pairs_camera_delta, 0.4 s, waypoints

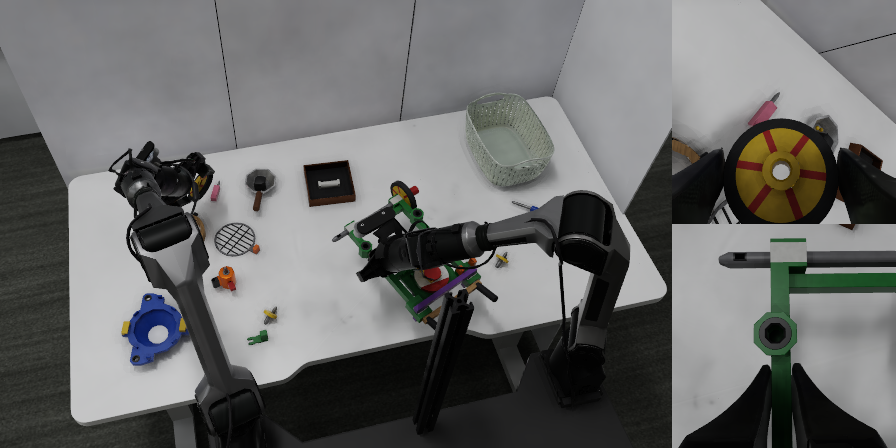R 79 68 1336, -31 13 94, 81 -49 33, 12. L -291 -84 1451, 32 -1 95, 64 -74 -22, 73. Camera 1231, 0 -58 -81

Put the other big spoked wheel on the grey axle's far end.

R: position x=+0 y=+0 z=+0 rotation rx=+0.0 ry=+0.0 rz=-0.1 grip=-12 | L: position x=+46 y=+24 z=-14 rotation rx=-9.4 ry=+5.8 rz=-17.4 grip=-41
